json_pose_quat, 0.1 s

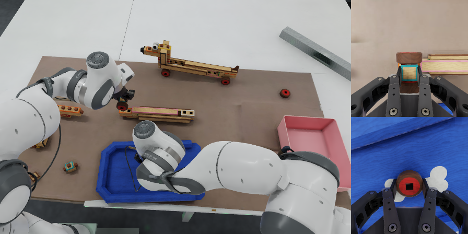R 309 99 18, 0 -1 -100, -18 -98 1, 51. L 573 259 138, 25 0 -97, 0 -100 0, 31. Camera 0 -1 975, 51 1 -86, 6 -100 2
{"right": {"position": [0.309, 0.099, 0.018], "rotation": [0.004, 0.996, -0.091, -0.001], "gripper": 0.051}, "left": {"position": [0.573, 0.259, 0.138], "rotation": [0.001, 0.992, 0.001, 0.125], "gripper": 0.031}}

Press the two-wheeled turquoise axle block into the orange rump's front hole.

{"right": {"position": [0.308, 0.098, 0.019], "rotation": [0.000, 0.996, -0.094, -0.002], "gripper": 0.078}, "left": {"position": [0.572, 0.259, 0.138], "gripper": 0.000}}
